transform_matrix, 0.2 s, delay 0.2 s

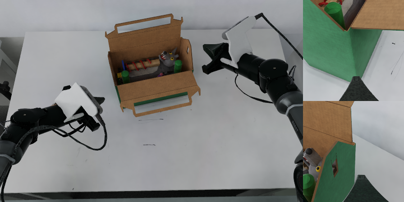R 462 -152 208, 69 55 -47, 62 -79 -1, 0. L 324 154 153, 55 -60 -58, -77 -63 -8, 0. Camera 4 -3 850, 42 1 -91, 0 -100 -1
right matrix: 0.373 0.619 0.691 0.462 0.286 -0.785 0.549 -0.152 0.883 -0.007 -0.470 0.208; gripper: 0.000
left matrix: 0.324 -0.771 0.548 0.324 -0.492 -0.632 -0.598 0.154 0.808 -0.076 -0.584 0.153; gripper: 0.000

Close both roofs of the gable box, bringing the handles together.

right matrix: 0.373 0.619 0.691 0.462 0.285 -0.786 0.549 -0.151 0.883 -0.008 -0.470 0.208
left matrix: 0.327 -0.813 0.482 0.311 -0.460 -0.582 -0.670 0.140 0.825 -0.003 -0.565 0.153
